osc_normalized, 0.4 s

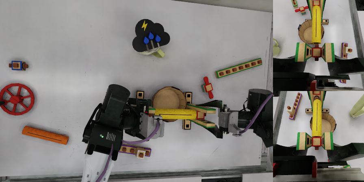R 338 -131 105, -2 88 -47, 100 1 -1, 63. L 338 74 112, -3 -86 -50, -100 2 1, 63. Camera 449 208 702, -5 -17 -98, 4 -99 16

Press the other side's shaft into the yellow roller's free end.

[0.005, -0.015, 0.000, 0.000, 0.000, 0.000, -0.19, 0.003, 0.000, -0.005, -0.004, 0.001, 0.003, -0.19]
